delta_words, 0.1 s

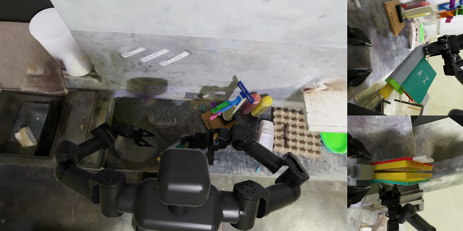R 76 1078 237, -81 58 1, -55 -78 30, 48. L -95 1150 260, 93 27 -25, -26 -1 -97, 41. Camera 1284, 1 94 34, 100 -1 0

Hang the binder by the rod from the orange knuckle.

R left 12 up 10 away 5 tipaway 7 ccw 6 tipright 2 close 44 L right 6 up 1 near 2 cw 1 tipright 1 open 1
